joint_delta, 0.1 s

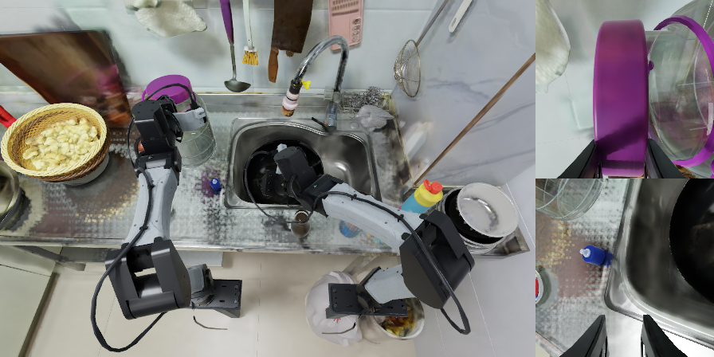R joints 43 85 55 -12 -7 41, 291 70 140, 45 59 -67, 23 -80 -55, 23. L joints 13 75 58 5 1 90, 432 331 305, 96 22 -20, -20 -5 -98, 28. Camera -99 35 845, 49 3 -87, 4 -100 -1

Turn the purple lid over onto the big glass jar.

R500500500500500500501 L501493482511497500487
